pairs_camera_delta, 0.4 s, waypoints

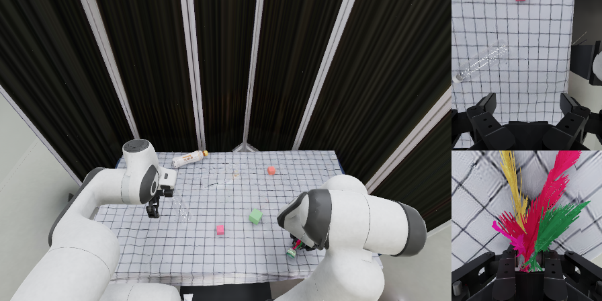R 338 440 1026, -11 73 67, 73 52 -45, 20. L -257 211 844, -3 69 72, 1 72 -69, 85. Camera 1079, 2 -67 -74

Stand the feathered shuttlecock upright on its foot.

R: position x=+2 y=-30 z=-36 rotation rx=-0.5 ry=+0.0 rz=+0.1 grip=-1
